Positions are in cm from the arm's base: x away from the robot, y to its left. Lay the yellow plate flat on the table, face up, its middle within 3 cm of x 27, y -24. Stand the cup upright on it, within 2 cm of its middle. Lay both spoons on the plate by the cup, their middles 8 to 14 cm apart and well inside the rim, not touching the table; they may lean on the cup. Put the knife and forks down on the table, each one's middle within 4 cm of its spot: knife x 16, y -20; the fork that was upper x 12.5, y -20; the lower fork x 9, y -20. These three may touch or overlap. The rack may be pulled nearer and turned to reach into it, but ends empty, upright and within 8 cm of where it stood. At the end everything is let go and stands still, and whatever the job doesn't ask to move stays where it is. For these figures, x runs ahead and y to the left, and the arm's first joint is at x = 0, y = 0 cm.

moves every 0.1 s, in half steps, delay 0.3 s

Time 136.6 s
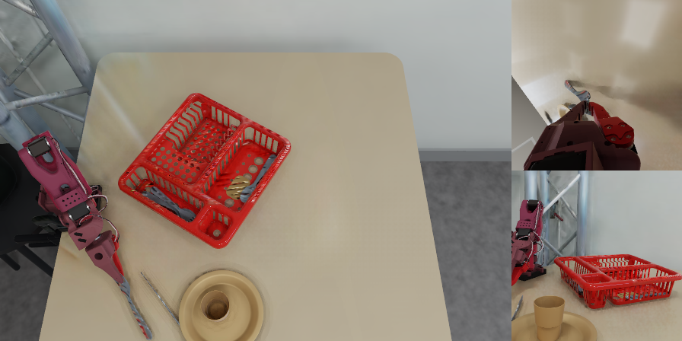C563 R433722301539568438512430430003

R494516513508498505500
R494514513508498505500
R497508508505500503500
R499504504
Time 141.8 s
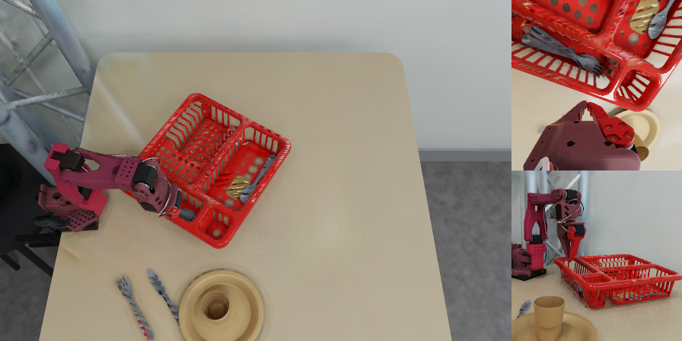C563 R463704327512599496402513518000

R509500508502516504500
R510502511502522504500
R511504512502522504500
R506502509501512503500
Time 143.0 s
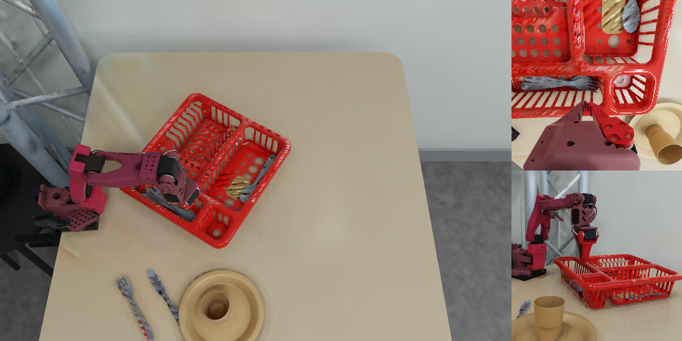C563 R467706332505600498415505553000

hold
hold
hold
hold
R500530500499500504500
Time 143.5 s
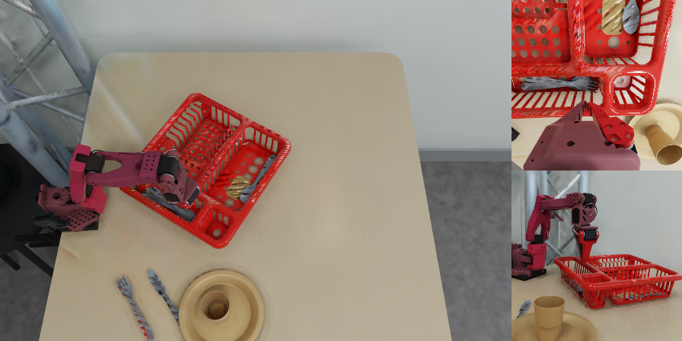C563 R467705332505600498415505553000

R499560502502498508500
R494546501502498508500
R494542501500498507500
R497558501501498506500
R492558502501498506500
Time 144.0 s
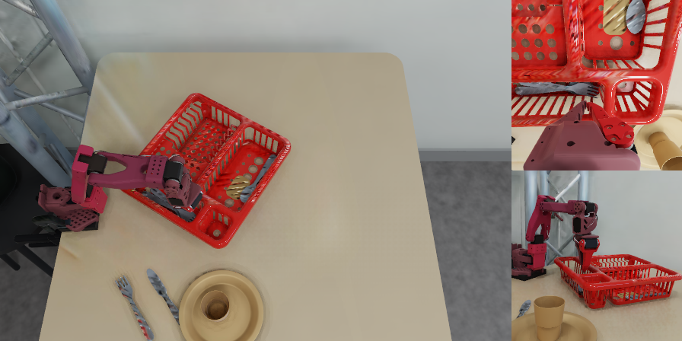C563 R467712332501600499415502552000

R494544501
R489524505500500500500
R483510508499502497500
R483490511499500497500
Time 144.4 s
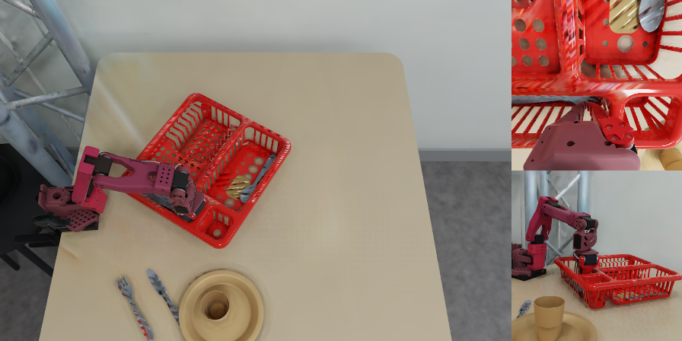C563 R467723333500600499414500552000

R481476511501500503500
R492452509501500498500
R504430508499500490500
R509452504500500488500
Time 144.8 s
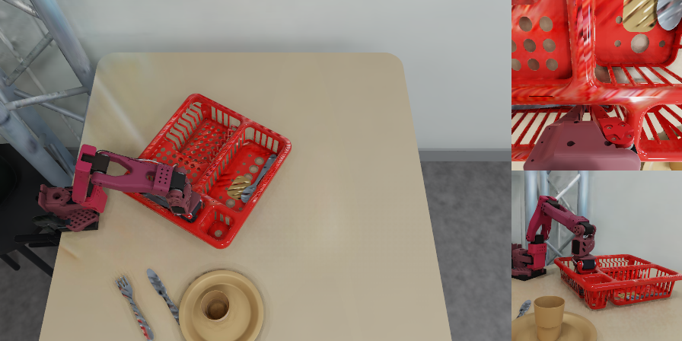C563 R462723335495600499415496552000

R508478498499500490500
R504490498
R504490501
R504490501
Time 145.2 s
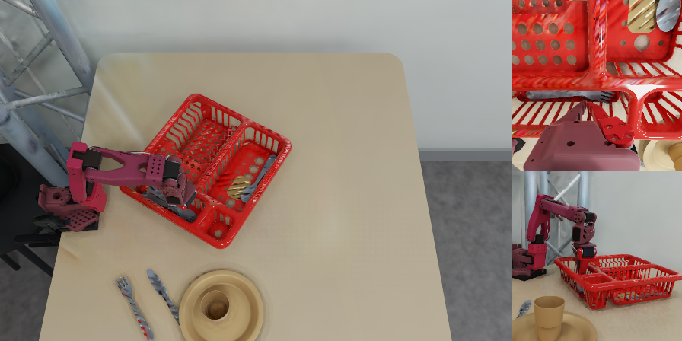C563 R462717336496600499415497552000

R503490499
R503492499
R501496498
hold
hold
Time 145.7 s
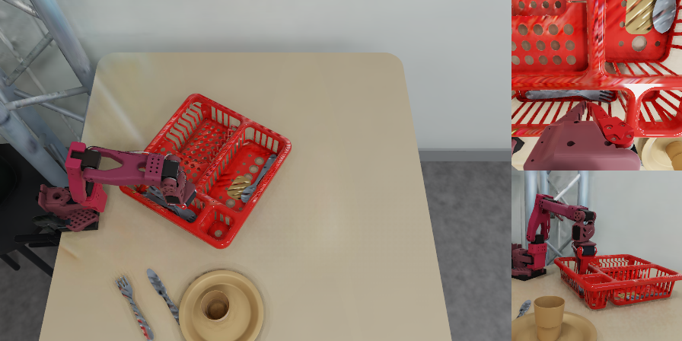C563 R463716336499600499415499552000

hold
hold
hold
R494498501499500504514
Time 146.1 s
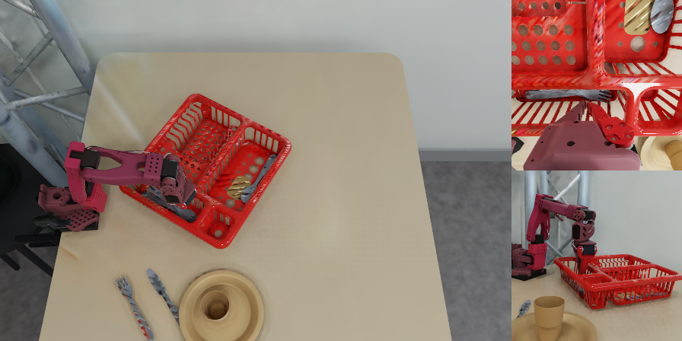C563 R463715336499600499415500552000

R488496504502498508512
R482492505501498513528
R481488507501498513520
R483488508501496513536
R483492508501496513527
R494512501501498510516
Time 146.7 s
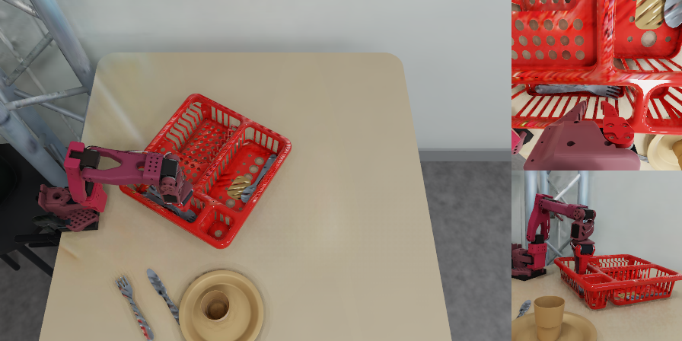C563 R459714336488599500415490552033

R504530493501498506500
R503538492501498506500
R495546497501500510500
R491544499501502510500
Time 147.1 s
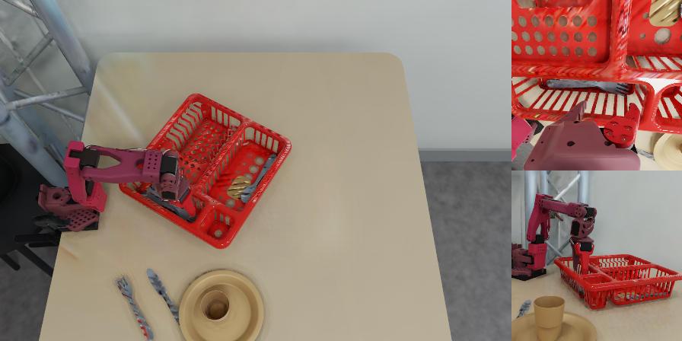C563 R458715337487599500415489551054

R490540501499502509500
R490528501500500507500
R498516496500500507488
R504508491501500506489
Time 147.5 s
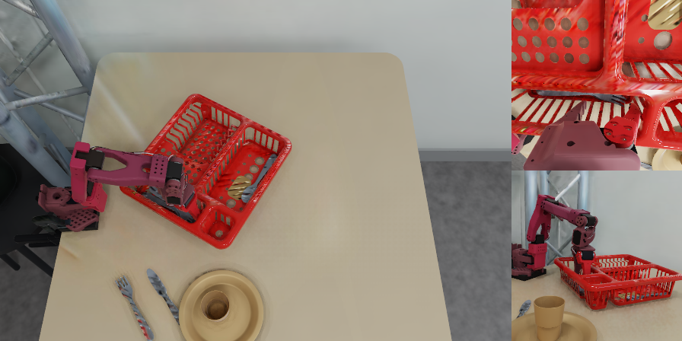C563 R459720337486599500414488550054

R507506490501500506492
R507508490500502507485
R507512490502502508487
R505514489501502506491
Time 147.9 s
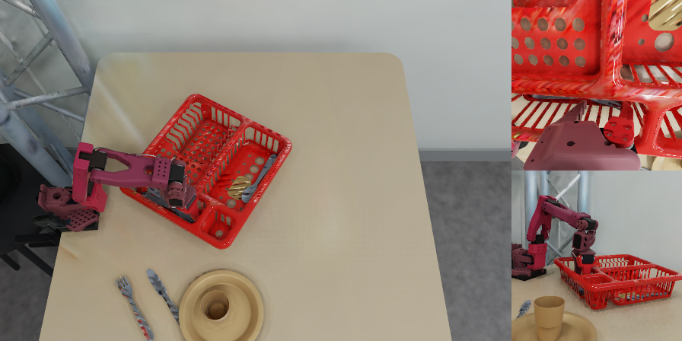C563 R460721336486599500414488550041

R501514491502502508489
R497514493503500514490
R495512497502500511494
R495510497500502507500
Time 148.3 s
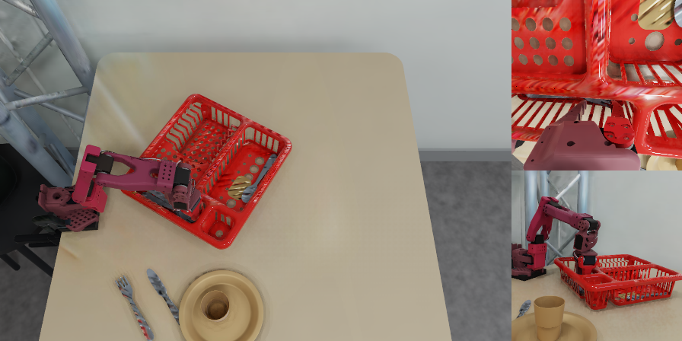C563 R462721335484599500415486551025

R495510497501502506500
R495510497
R495510497500500507500
R497506498
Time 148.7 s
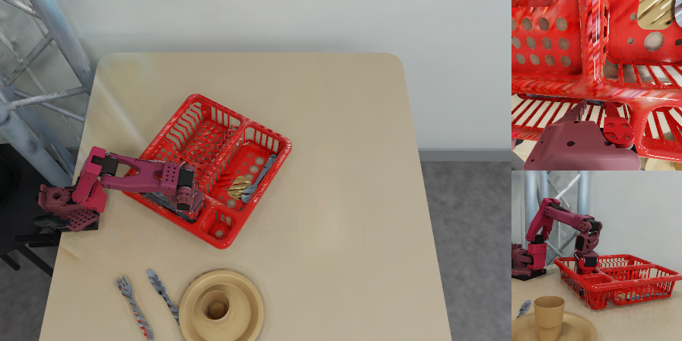C563 R462722335482598501415485550022

R498504499
R498504499
hold
hold
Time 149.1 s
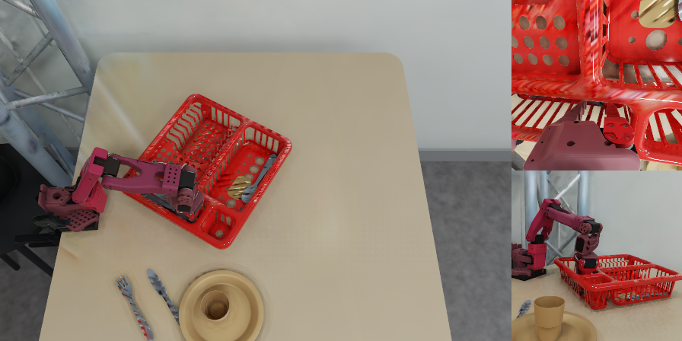C563 R462722335481598501415483551022

hold
R501504498
R504506498500498500500
R498504503498500499500
R493500510498504496500
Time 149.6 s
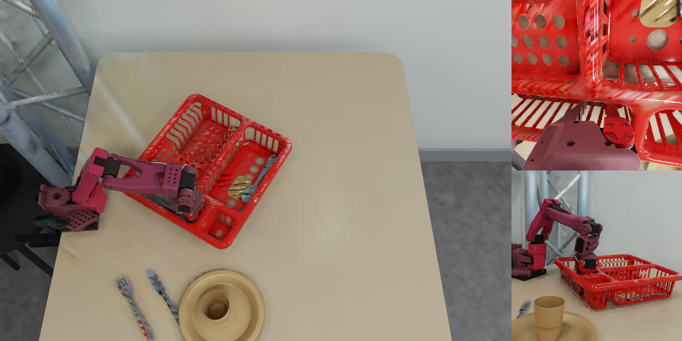C563 R462723334480598501415482550022

R488490511498504499500
R480482513498504503500
R484476513497506501500
R486468515
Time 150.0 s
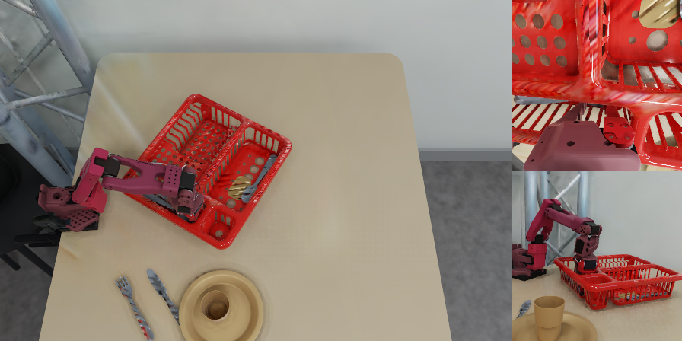C563 R460723335479598501416482552021

R489464517496502495500
R488464518496504495500
R488464518496504495500
R488462518496502495500
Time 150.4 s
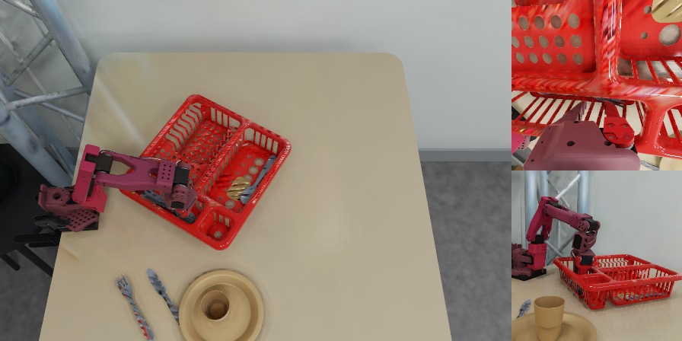C563 R457719336477597500419481555021

R485462519497502491500
R482460520497502486500
R480460523497502479500
R480460523499502476500
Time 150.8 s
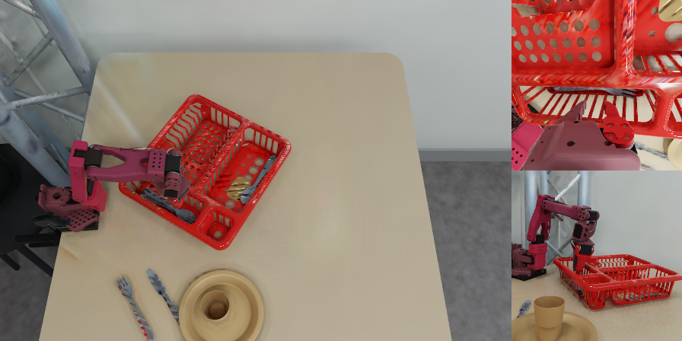C563 R454712340479598499420484558021

R479462525500500474500
R479464525501500472500
R476466525504500472500
R475468527506500468500
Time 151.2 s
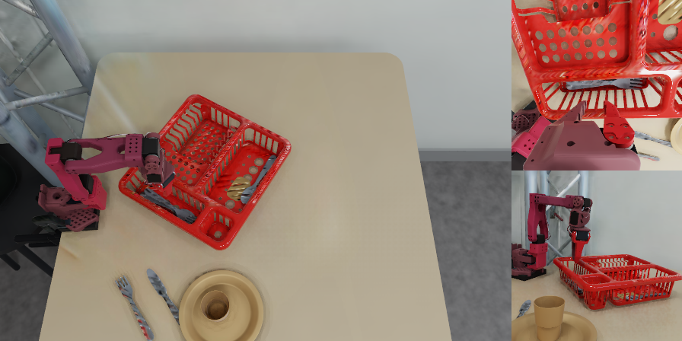C563 R450705344494600498420496560021

R483480518506498480500
R493492507503498492500
R497496505
R497496505
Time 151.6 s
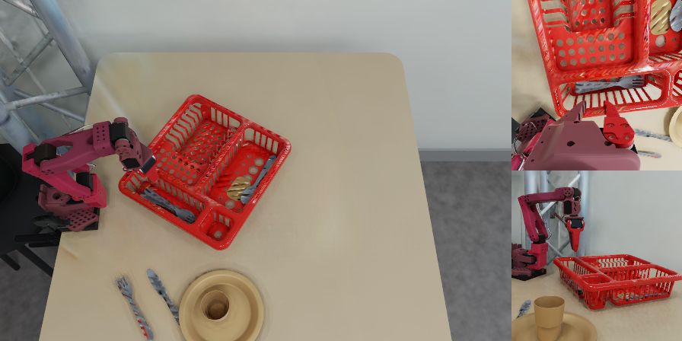C563 R446701347508600501421506561021

R498496503
R496496502
R498496503
hold
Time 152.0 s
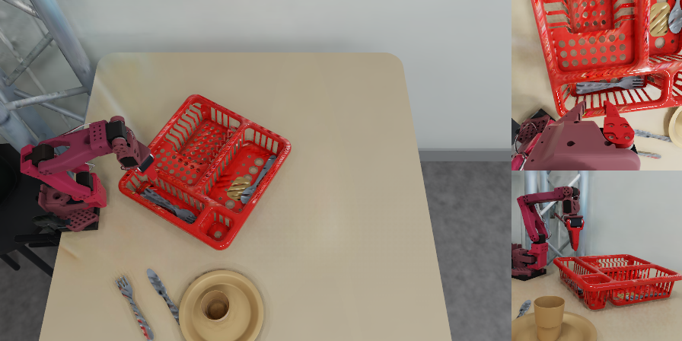C563 R446700348509600501421506561021

hold
hold
hold
hold
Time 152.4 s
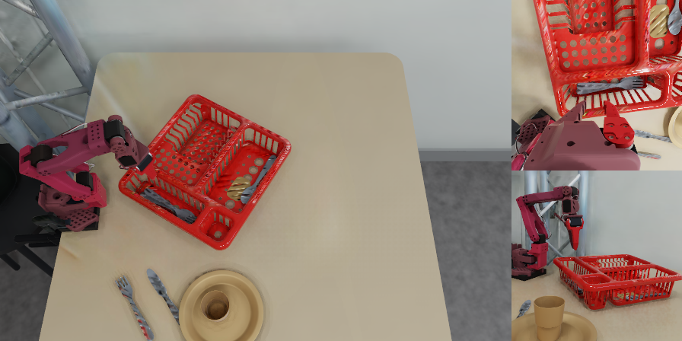C563 R446700348510600501421507560021

R519508479497496505509
R539516459495492511509
R533516464497498512506
R532522466499494516514
R540532454501488524513
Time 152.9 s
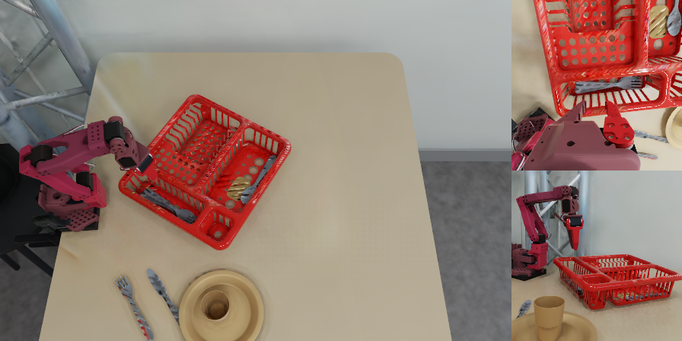C563 R448701345507600500418505557028

R536534456501490524509
R527546470502496526500
R520560477505498529500
R510542485503500521500
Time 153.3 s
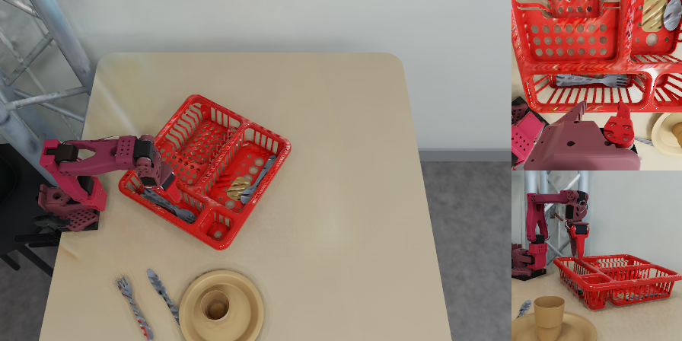C563 R456705337496600499414497551042

R507538490502502511500
R505546492502502508500
R503540492502502508500
R500534493
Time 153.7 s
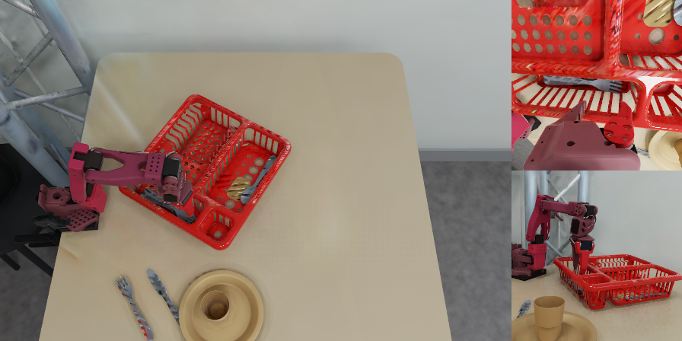C563 R458713335482598501415484550042

R498536492
R494532494
R497518493501502506494
R500510493501500506494
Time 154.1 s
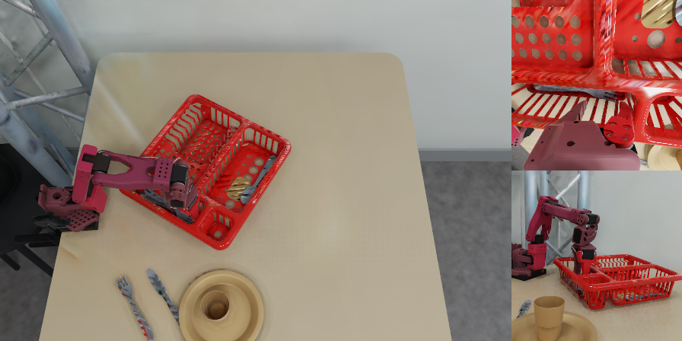C563 R460719335482598501415484550042

R503510492502500504489
R504510491501502503492
R504512491501502503486
R505514492501500503490
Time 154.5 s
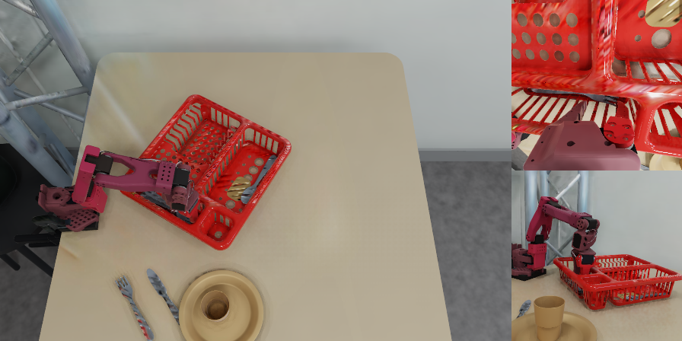C563 R461720334482598501415484550033

R498512496501504503494
R490510501
R488506504499504502500
R496504502
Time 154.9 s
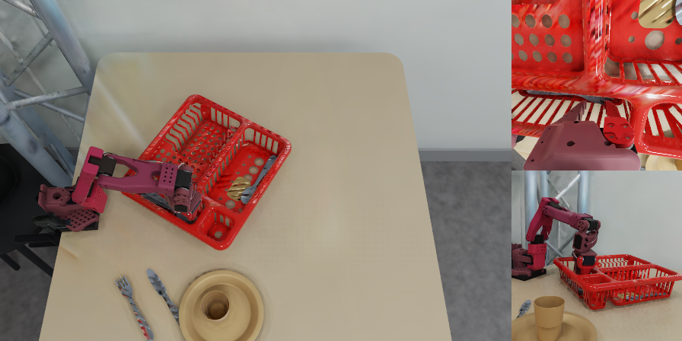C563 R461721334481598501415483550022

hold
R504502498
R504502498
hold
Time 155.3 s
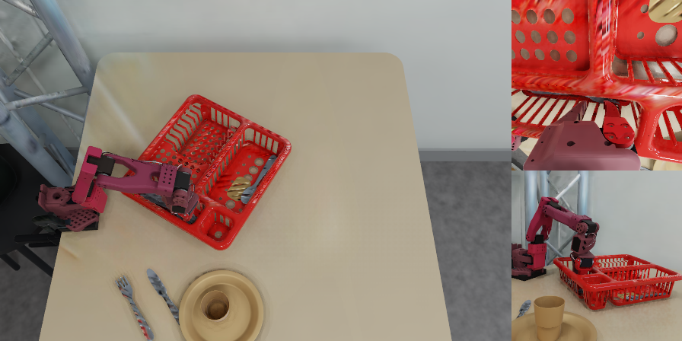C563 R459722334479598501416482551022

hold
hold
hold
R494486501501496503508
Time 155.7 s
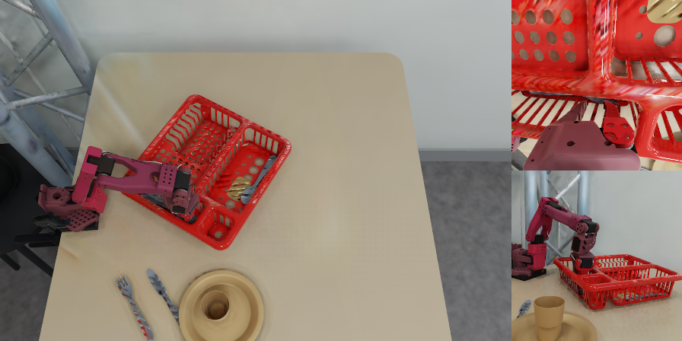C563 R459722334480598501416482551022

R488472504501492506508
R491476503501494503521
R495486504500498500517
R501504498500500500510
R508520491
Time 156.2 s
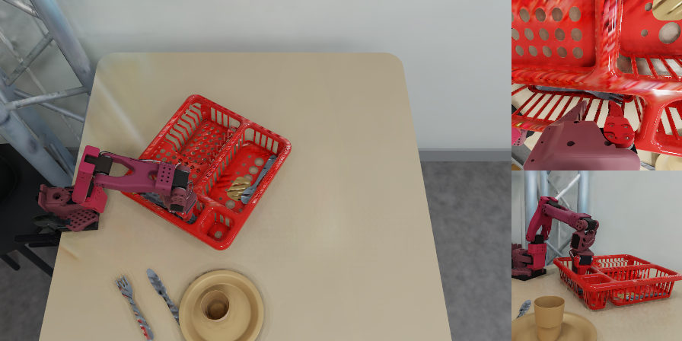C563 R458719334478598501416480551038

R502530494
R496532499
R491524499500498507500
R495512497502500508493
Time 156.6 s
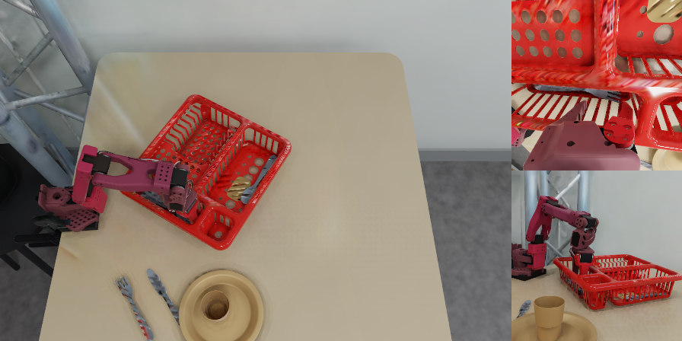C563 R460720334483598501415485551044

R501506496501500506493
R502506494501498506488
R502508494503500507491
R500510493501500506485
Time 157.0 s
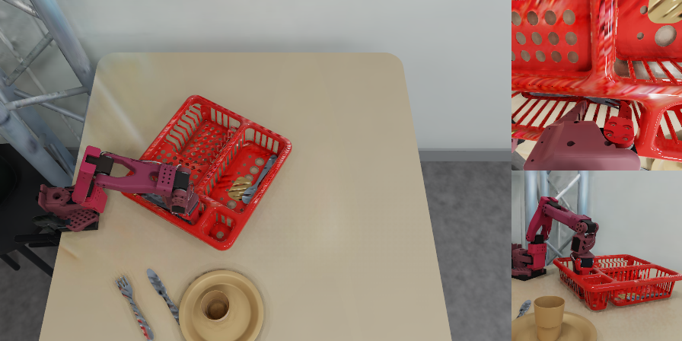C563 R461722334483598501415485550037

R499512494501500506489
R494510501501502506494
R488508507499504504500
R488506507
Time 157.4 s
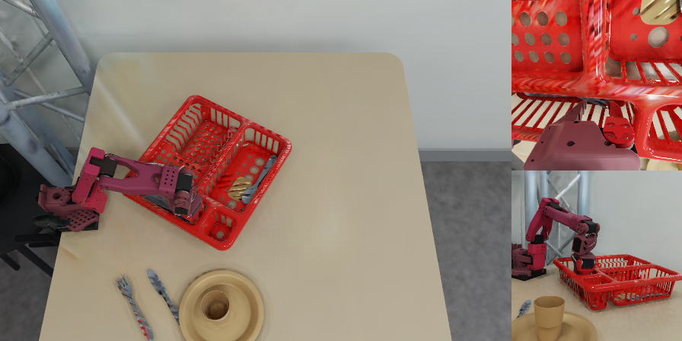C563 R462723333483599501415485551023

R491506503
hold
hold
hold
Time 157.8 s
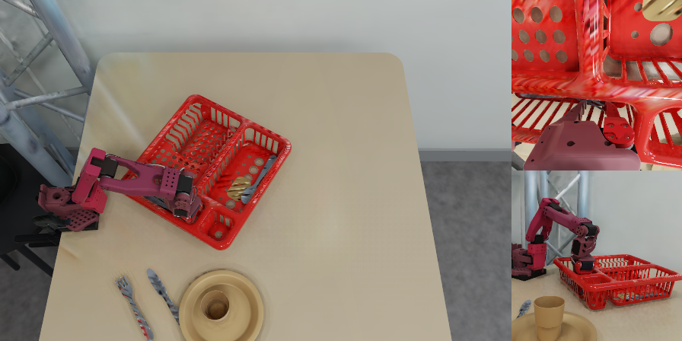C563 R460724333480598501416482552022

R493500503
R489498505
R485490509499500502500
R482484512498502503500
R484478513498504503500
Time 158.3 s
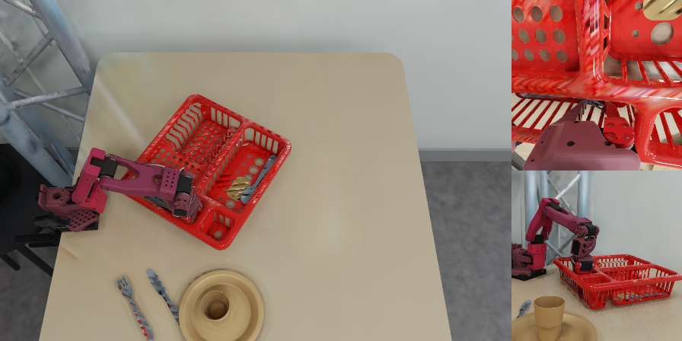C563 R459724334479598501417482552022

R485474512499504502500
R484472513497502501500
R481472514499502502500
R483470515498502503500
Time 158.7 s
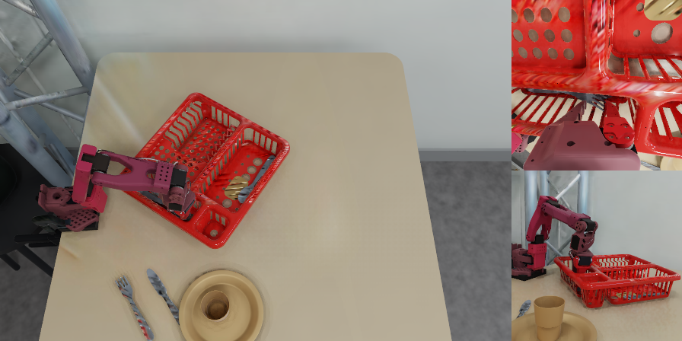C563 R457720335480598501418483555022

R483468515497504501500
R483468518498502496500
R481466518497502493500
R480466520499502487500
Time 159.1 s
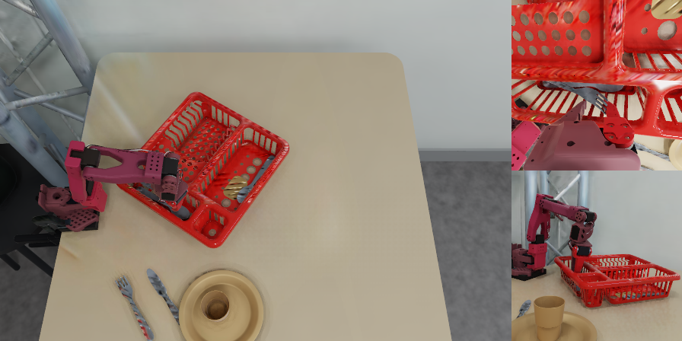C563 R454714338479598499421483558022

R480466520499502480500
R476468522500500478500
R476468522502500475500
R476470522504498472500
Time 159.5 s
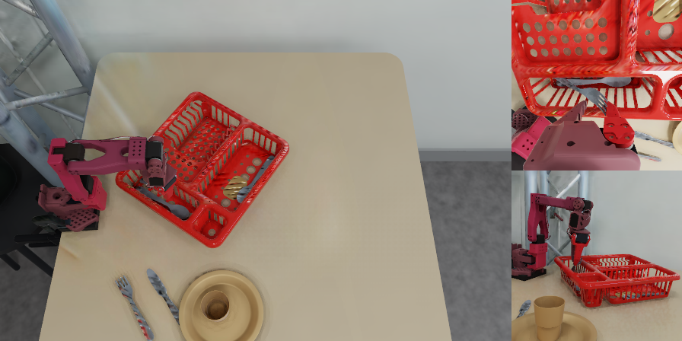C563 R449706343491600498421494561022

R475472524507498471500
R484484513504498483500
R493496503
hold
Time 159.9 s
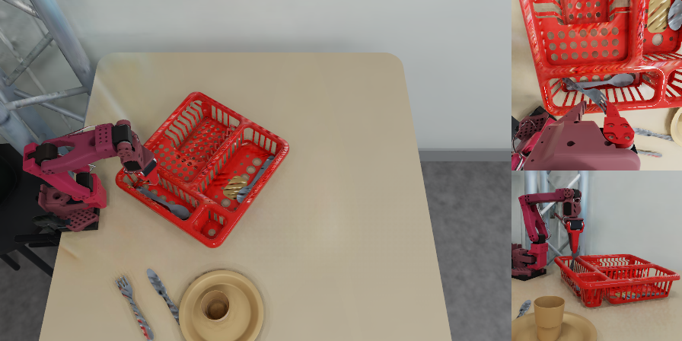C563 R445700348511599501421508561022

hold
hold
hold
hold
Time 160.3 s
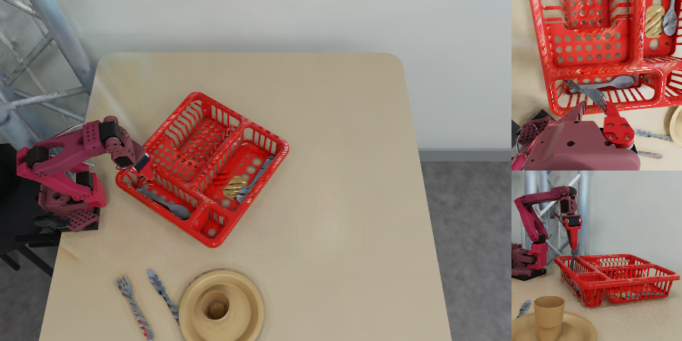C563 R445700348512599502421508561022

hold
hold
R505498496500504500479
R510496492500508500479
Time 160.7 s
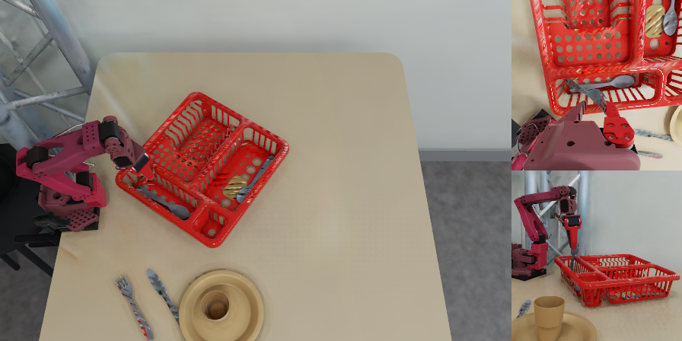C563 R445700348511599502421508561022

R509486494500496488490
R506478494502482479500
R502472489500484471500
R498468484500492467500
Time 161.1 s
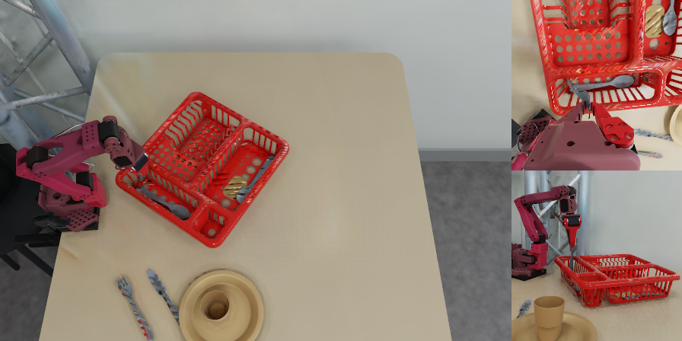C563 R445699348513599502421509561004

R495468482500494464499
R496468481499498466499
R499464480495498463499
R500458478493496464499
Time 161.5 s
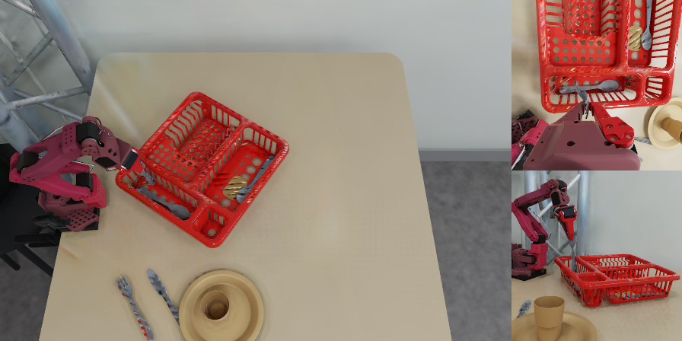C563 R445692345540592505421532552003

R501456477490498465499
R499454476486500467499
R502456479485500471499
R502462482488502478499
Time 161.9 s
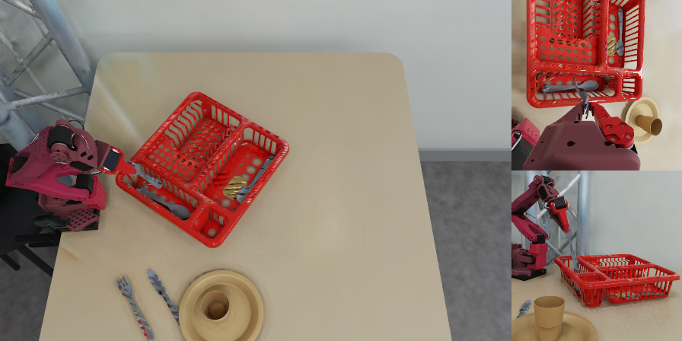C563 R444685341557582502427550547003

R500476488493502488499
R502488494497502493499
R501494496
R501494496
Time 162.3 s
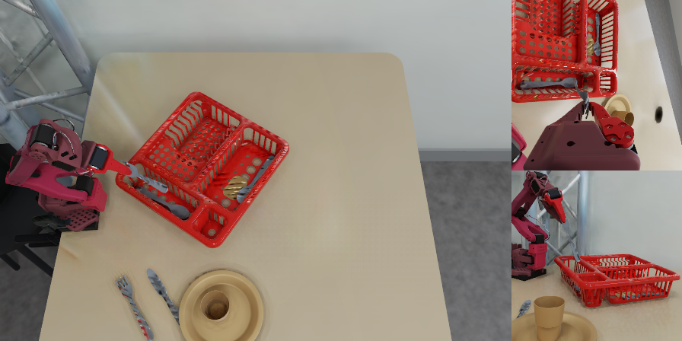C563 R444679338568573496435563542003

R501494498
R501494498
R499496497
hold
hold
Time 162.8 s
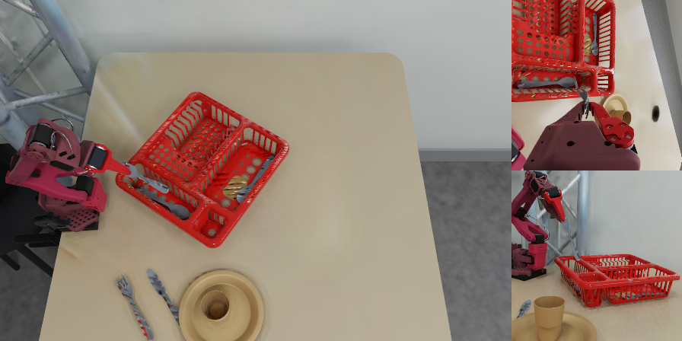C563 R444679338569572496436564542003

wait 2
R517496482491502506499
R531492463482504510499
R538496449479508517499
R537496440479508522499
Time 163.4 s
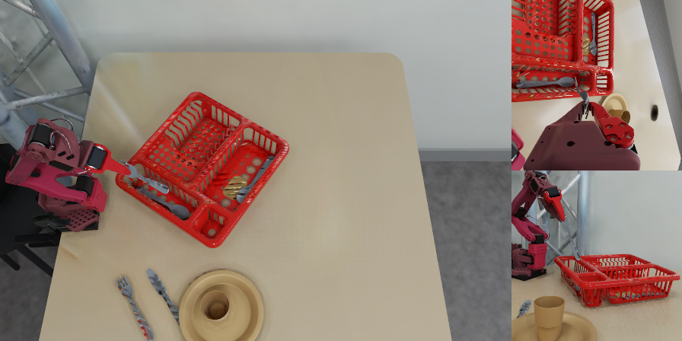C563 R445676335570571491437567539003

R529498449483504518499
R517504444485504523499
R512506431482502531499
R508510455492500523499
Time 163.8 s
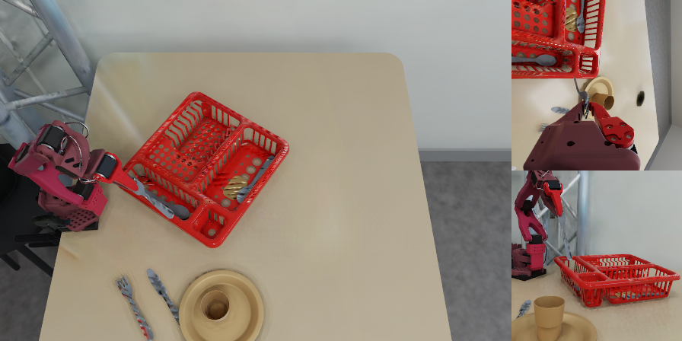C563 R451674326563574478433567532003

R501518469493494522499
R494524462487486527499
R489532462489486531499
R486536470494482534499
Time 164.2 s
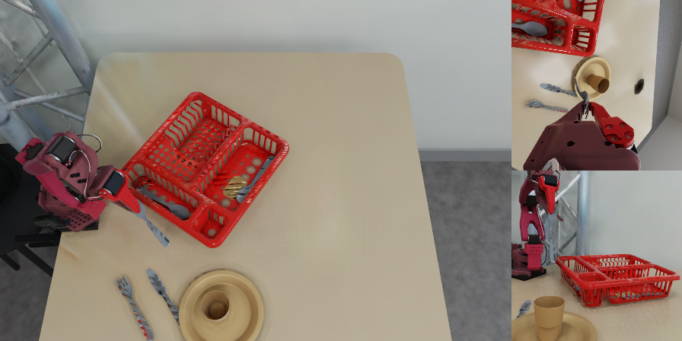C563 R452674315553578468422560519003

R485542476497480537499
R482546481500480536499
R478548483503478535499
R479546481506478535499
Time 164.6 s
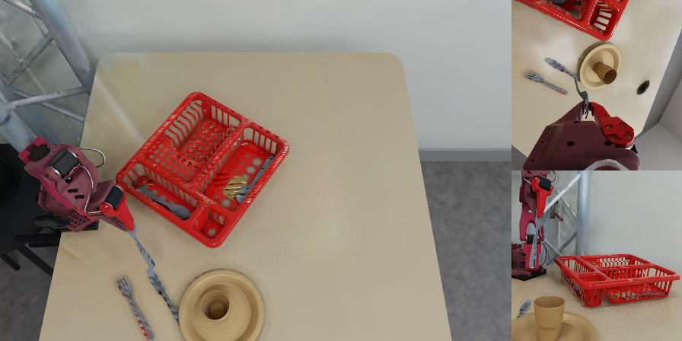C563 R449678309542583465411546501003

R479544481507476533499
R479542484507474533499
R478540486509474530499
R480538487509472530499
